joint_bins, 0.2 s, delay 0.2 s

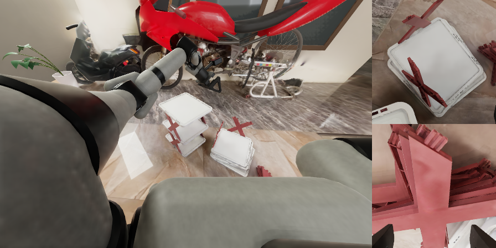R joints 7 111 -61 -131 -89 17 -21, 197 -374 128, 32 -12 -94, 35 94 0, 53. L joints -60 9 -34 -76 24 63 -57, 600 -90 468, 4 -70 -71, -90 -34 28, 89. Torso joints 35. Base. Camera 63 59 751, 70 0 -71, 0 -100 0

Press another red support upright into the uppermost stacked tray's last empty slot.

133 117 134 137 126 128 127 152 128 128 128 128 128 128 128 252 128 128 128 128
